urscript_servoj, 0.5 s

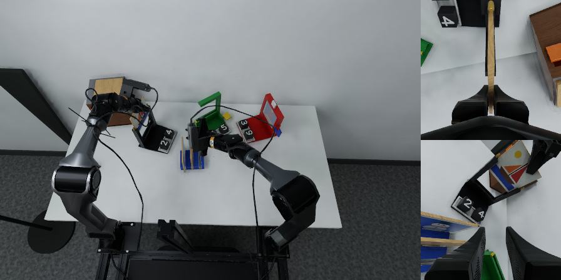R joints 35 97 -61 -88 -20 18, 351 37 202, 46 74 -50, 68 7 73, 26. L joints -2 97 -85 -14 46 20, 463 244 224, 57 -15 -81, 27 96 1, 5. Camera -98 -50 1001, 47 1 -88, 3 -100 1
servoj([0.6104, 1.6933, -1.0648, -1.5410, -0.3421, 0.3188]) # right
rq_move(190) # right
servoj([-0.0319, 1.6911, -1.4895, -0.2379, 0.8051, 0.3463]) # left
rq_move(243) # left

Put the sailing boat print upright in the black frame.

rq_move(189) # right
servoj([-0.0182, 1.7342, -1.2995, -0.3500, 0.5810, 0.4788]) # left
rq_move(255) # left
